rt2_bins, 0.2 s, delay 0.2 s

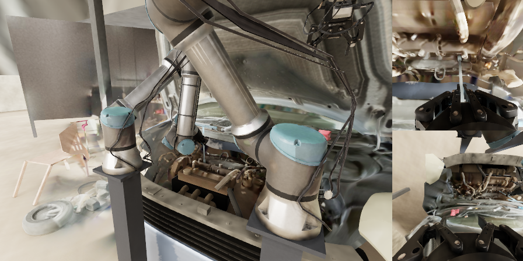R 372 -362 427, 48 -1 -88, 0 100 -1, 88. L 563 221 -52, 76 -3 -64, 0 100 -5, 11. Camera -471 -297 346, 84 47 -26, 49 -87 0

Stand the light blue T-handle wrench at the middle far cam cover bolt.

0 128 128 128 128 128 128 0 128 127 127 131 129 128 255
